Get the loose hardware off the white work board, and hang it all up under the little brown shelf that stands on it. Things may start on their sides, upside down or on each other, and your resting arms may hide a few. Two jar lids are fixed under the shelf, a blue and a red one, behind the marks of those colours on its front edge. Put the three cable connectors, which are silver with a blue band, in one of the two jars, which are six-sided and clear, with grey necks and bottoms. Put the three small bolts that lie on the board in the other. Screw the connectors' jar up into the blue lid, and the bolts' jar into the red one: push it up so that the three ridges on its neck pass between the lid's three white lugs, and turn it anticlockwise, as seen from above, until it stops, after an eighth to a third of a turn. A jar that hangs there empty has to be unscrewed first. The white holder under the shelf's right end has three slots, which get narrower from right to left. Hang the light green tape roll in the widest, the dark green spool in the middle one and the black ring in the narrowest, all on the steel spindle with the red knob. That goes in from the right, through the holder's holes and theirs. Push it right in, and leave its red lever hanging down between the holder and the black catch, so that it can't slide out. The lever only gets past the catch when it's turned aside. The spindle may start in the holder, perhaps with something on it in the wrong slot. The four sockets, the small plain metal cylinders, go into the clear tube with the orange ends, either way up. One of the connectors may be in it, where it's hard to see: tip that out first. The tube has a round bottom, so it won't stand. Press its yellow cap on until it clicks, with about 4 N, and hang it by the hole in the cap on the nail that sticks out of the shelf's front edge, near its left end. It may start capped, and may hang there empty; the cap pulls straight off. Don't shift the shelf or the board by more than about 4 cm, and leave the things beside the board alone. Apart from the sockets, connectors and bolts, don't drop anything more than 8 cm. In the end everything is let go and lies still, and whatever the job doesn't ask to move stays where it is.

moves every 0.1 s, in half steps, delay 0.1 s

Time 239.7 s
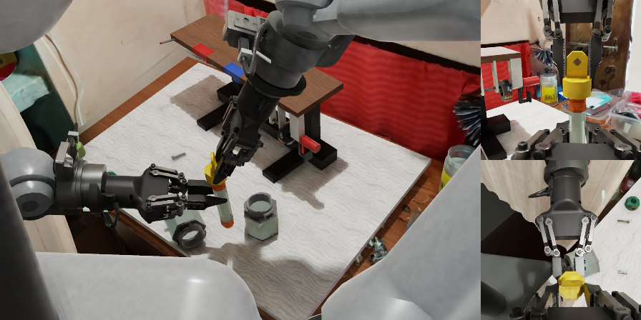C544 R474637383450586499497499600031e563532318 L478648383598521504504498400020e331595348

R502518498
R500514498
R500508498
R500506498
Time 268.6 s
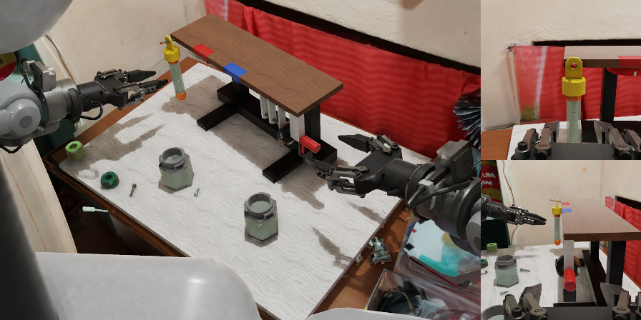C544 R515644401439525575577500563072e592591263 L445651463575531559562499422044e339585358

L527588378469528546500e518432509
L498586372470526550500e517428505
L473572389473520545500e514434500
L471544426483512531500e510456498
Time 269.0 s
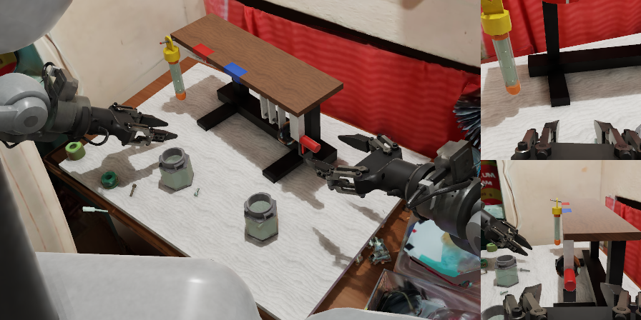C544 R515644401439525575577500563072e592591263 L446669438566566535548499412044e342575359

L485516472494504513500e504480497
L497502494
hold
hold
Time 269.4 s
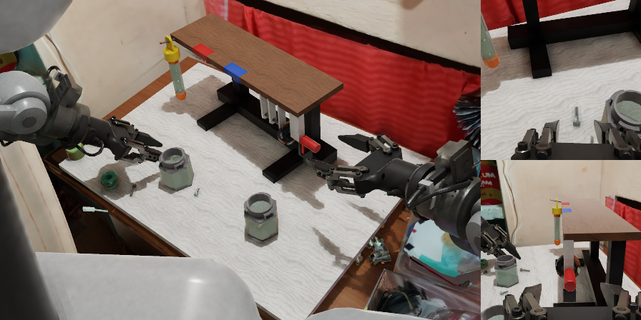C544 R515644401439525575577500563072e592591263 L444671435563570532546500411044e343571359

hold
L504506501500500500492
L509512505500500500492
L511518506500500500484
L512516508500500500484
L512514508500502500486
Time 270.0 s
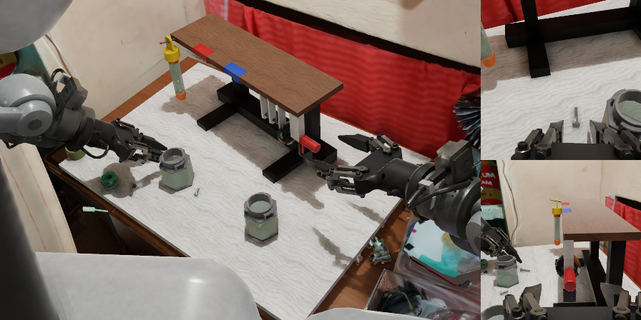C544 R515644401439525575577500563072e592591263 L446673435563571532546500411027e345572361

L512514510500502498493
L512516508
L512518508
L509508507
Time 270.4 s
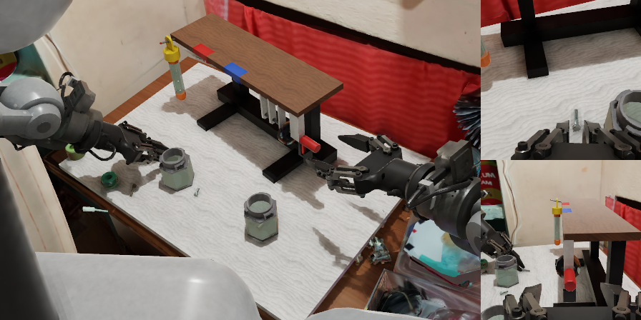C544 R515644401439525575577500563072e592591263 L449677436564570531545499411020e347573363

L503502504
L498500502500500500492
L498500502500500500492
L498502502500500500489
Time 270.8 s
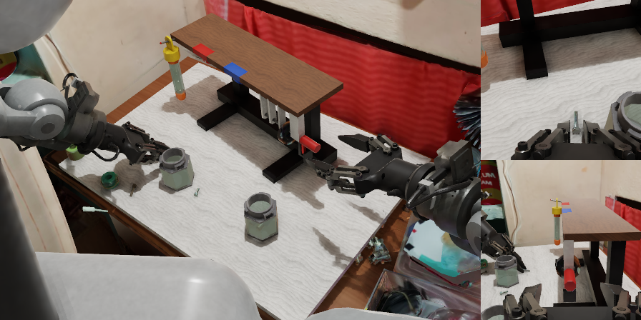C544 R515644401439525575577500563072e592591263 L449677437564570531545499411014e348574364

L498502502500500500490
L500502500500500500493
L500502500500500500494
L498502500500500502495
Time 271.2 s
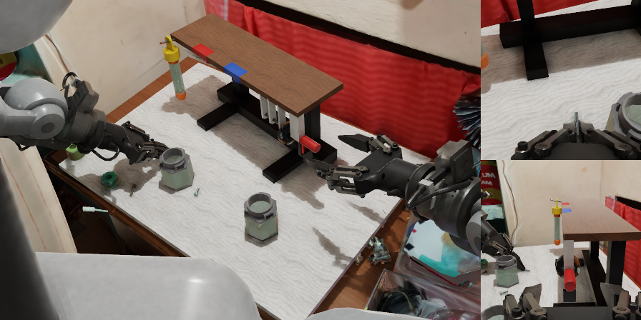C544 R515644401439525575577500563072e592591263 L449676437564570531545499411006e348574364

hold
hold
L498458500
L498416500
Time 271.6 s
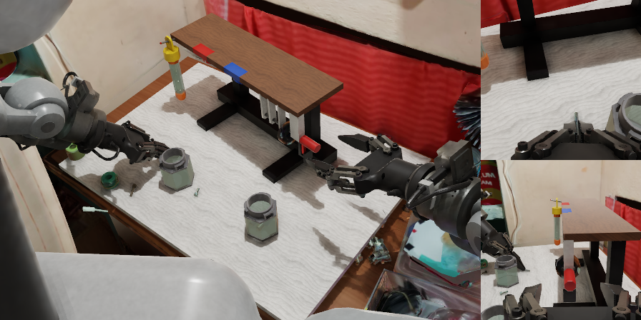C544 R515644401439525575577500563072e592591263 L449675436563572531545499411005e347571363

L505384505
L506384501
L504430501
L504474501
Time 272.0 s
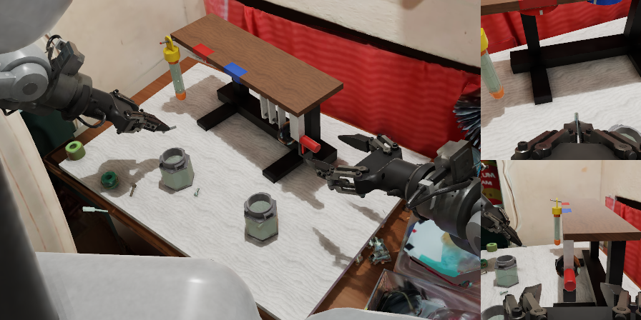C544 R515644401439525575577500563072e592591263 L449654437563571532545500411005e345565358

L499502496
hold
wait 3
L509502468495502507497e506486499
L515506408486510525497e515460495
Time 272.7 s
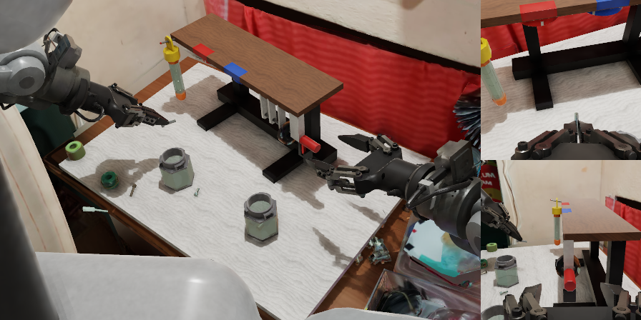C544 R515644401439525575577500563072e592591263 L449656435562573531545499411005e345562358

L516502392487514531497e521450494
L512496441495508515497e511472496
L501500484
hold
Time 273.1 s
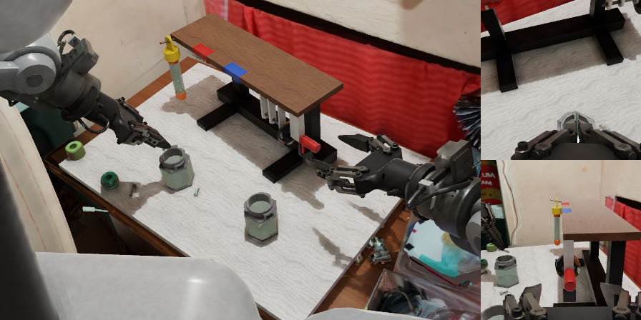C544 R515644401439525575577500563072e592591263 L451656421553582522540499408005e347557357

hold
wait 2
L500510500
L500520500
L502528498e518486509
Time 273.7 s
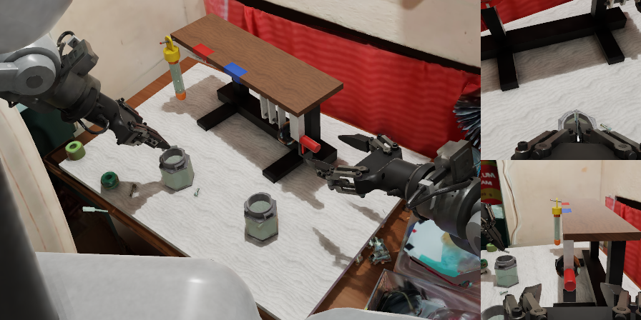C544 R515644401439525575577500563072e592591263 L451657421553582523540499408005e348557357

L502526498e524480510
L498514502502502502514
L498504502502500500511
L500498502500500500508
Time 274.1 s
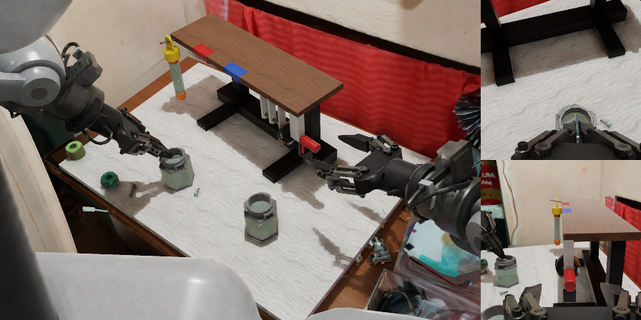C544 R515644401439525575577500563072e592591263 L451661421553582523540499408010e350555358

Le516478501
L500470502e517462491
L499444504
L501456506
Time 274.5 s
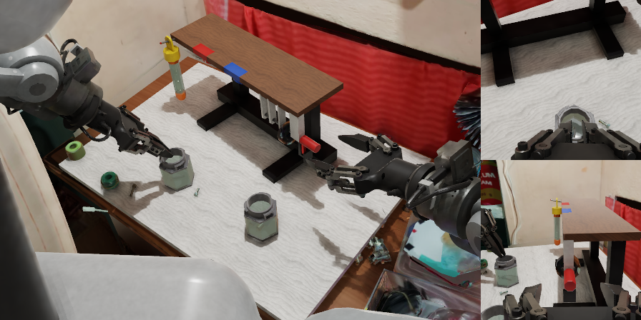C544 R515644401439525575577500563072e592591263 L450656421553582522540499408014e352551358

L504484501
hold
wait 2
L506498499e500500500
L516498501503498495500e503502504
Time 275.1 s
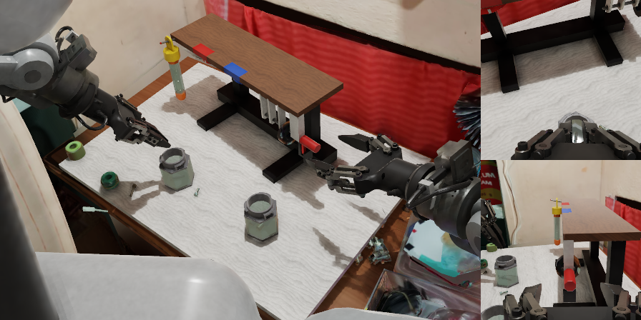C544 R515644401439525575577500563072e592591263 L451654421553582522540499408014e352550356

L534498506505494493500e508502509
L545500504505492491500e513504514
L556494507508488486500e515506516
L560494506507484484500e517508517
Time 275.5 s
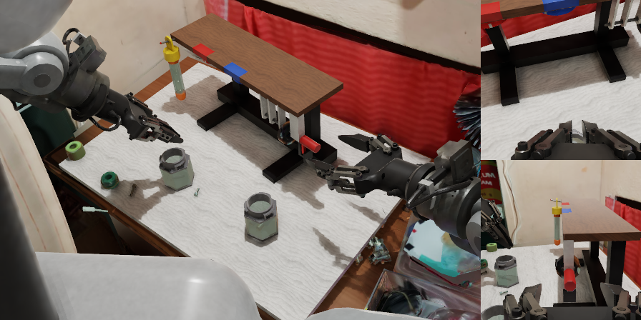C544 R515644401439525575577500563072e592591263 L459652424557576531547501412014e354550359

L561498502505480485500e522510521
L557500502504476487500e524512524
L549506500502472487500e525514526
L540510495500470488500e527516526
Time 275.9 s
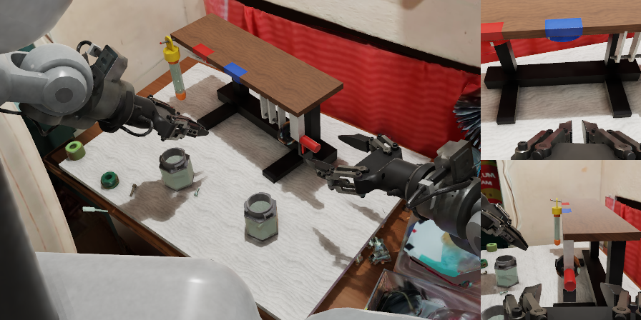C544 R515644401439525575577500563072e592591263 L470652426557569545563498422014e358552363

L526520487497466492500e527516526
L511526482493464497500e529518525
L499534472492464499500e528518523
L486538466488462502500e526518522
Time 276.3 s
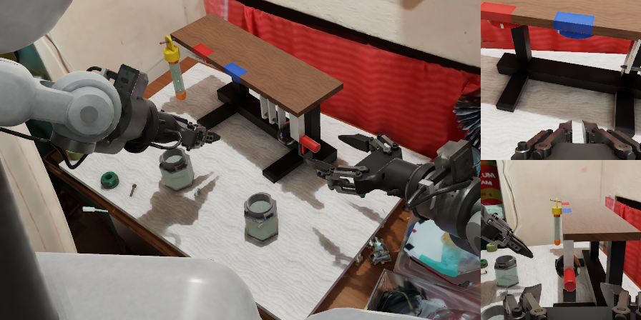C544 R515644401439525575577500563072e592591263 L471657425545569557582494443014e364555368

L476544455487464506500e526518522
L469542453488468510500e523518518
L466542447486472511500e521516517
L467534449488476510500e517514513
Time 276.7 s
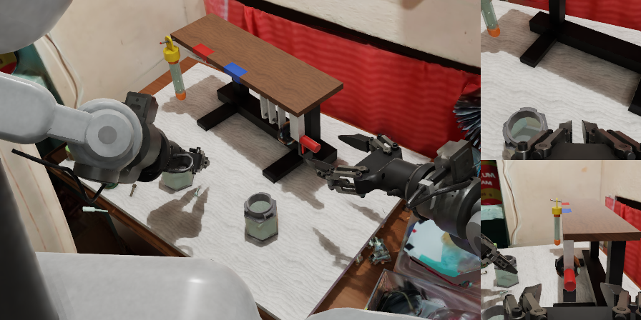C544 R515644401439525575577500563072e592591263 L464666416524577559594495467014e368559371

L470528454490480510500e514512512
L477520463491486508500e512510508
L488512480495494505500e507506505
L499504492e502504502
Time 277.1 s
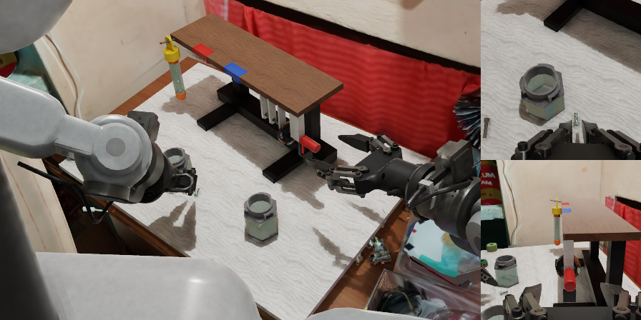C544 R515644401439525575577500563072e592591263 L459670409513582556597500477014e371560373

hold
hold
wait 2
L501508504
L501514508
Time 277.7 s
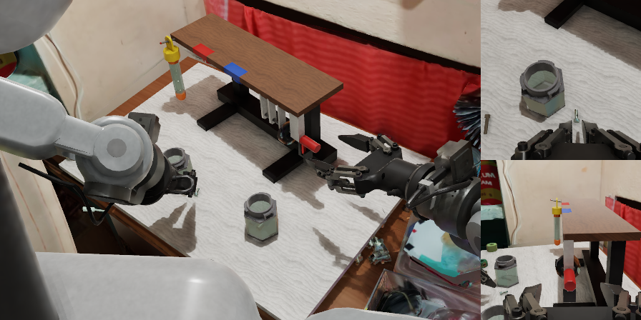C544 R515644401439525575577500563072e592591263 L459671409513582556597500477014e371562374

L502518514
L503518516e495528507
L501518516e493530507
L502518514
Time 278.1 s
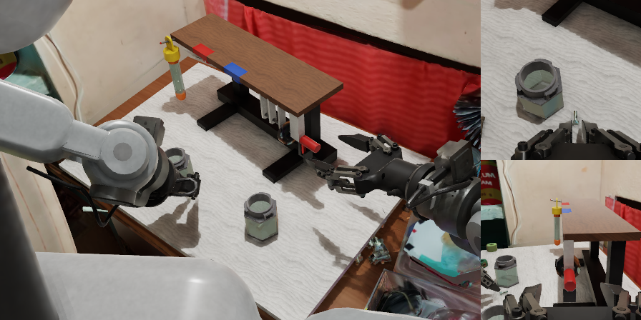C544 R515644401439525575577500563072e592591263 L459674411513582556597500477014e372565375

L502514514
L502516514502502500500
L500512510
L497506505
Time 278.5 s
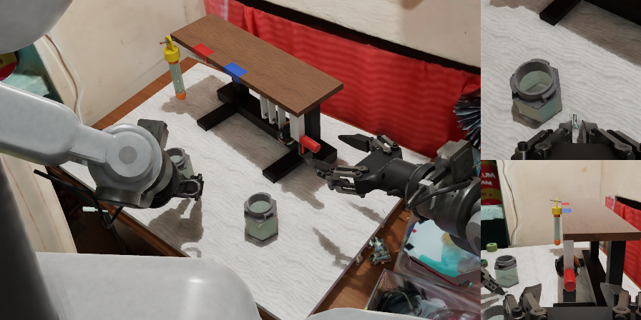C544 R515644401439525575577500563072e592591263 L460677413514582556597500476014e372567376

L499500504500500500494
L499500504500500500494
L499500504500500500491
L498500502500500500493
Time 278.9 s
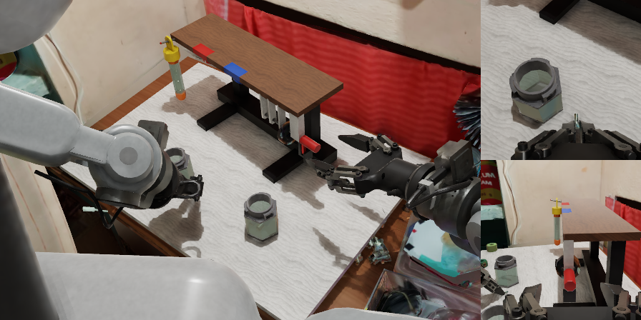C544 R515644401439525575577500563072e592591263 L460677413514582556597500476007e372567376

L498500502500498500495
L498498502500498500495
L498498502500500500495
L498454502
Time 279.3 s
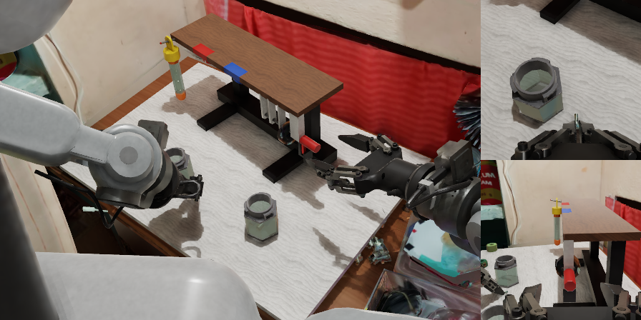C544 R515644401439525575577500563072e592591263 L460677413514582556597500476007e371566375

L499410504
L507382507e463464472
L505386503e463474474
L504434501
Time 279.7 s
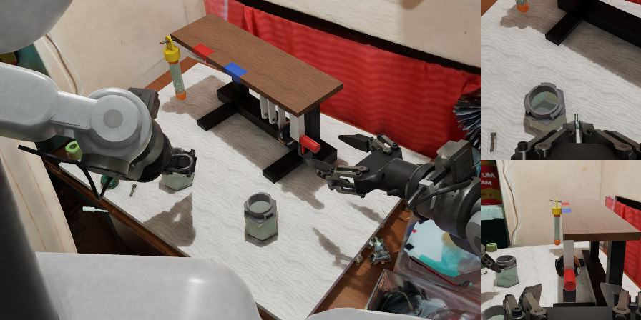C544 R515644401439525575577500563072e592591263 L459661413513582555597500476007e367561372

L505474503
hold
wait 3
L481504520500492500495e492506499
L447512556500478500495e479514496
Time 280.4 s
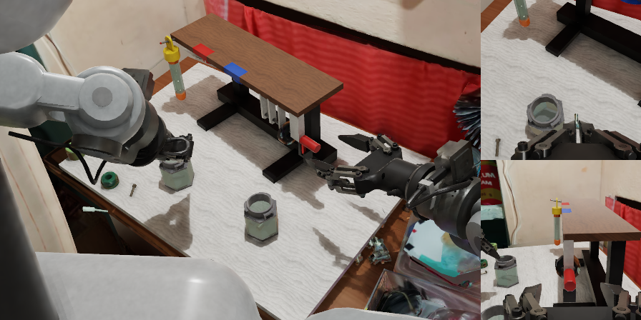C544 R515644401439525575577500563072e592591263 L459655414513582556597500477007e364560370

L436516566500474500495e477516494
L462510539500486500495e487508496
L490502512
hold
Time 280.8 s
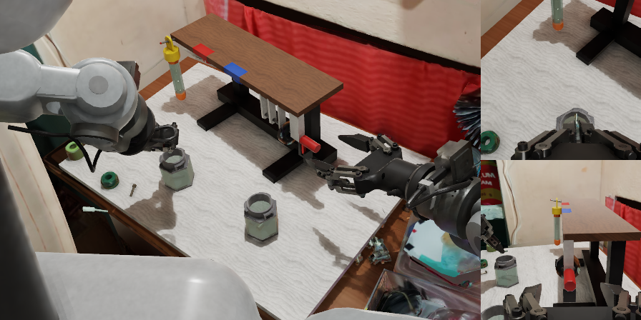C544 R515644401439525575577500563072e592591263 L451657422507582557599499488007e361562369

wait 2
L500508502
L498516502
L498522500
L500522500e495534509
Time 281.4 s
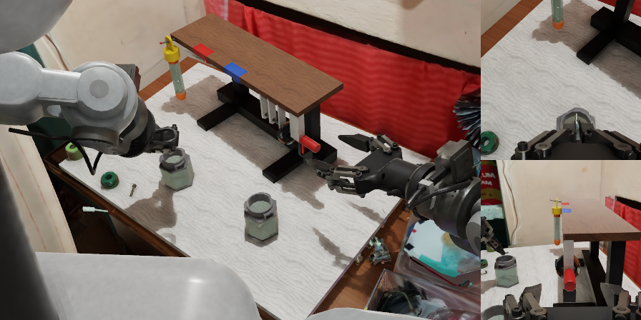C544 R515644401439525575577500563072e592591263 L451659422507582557599499488007e361564370

L502514500500500500514e493536507
L502506498500498498511
L502498502500500498508
hold
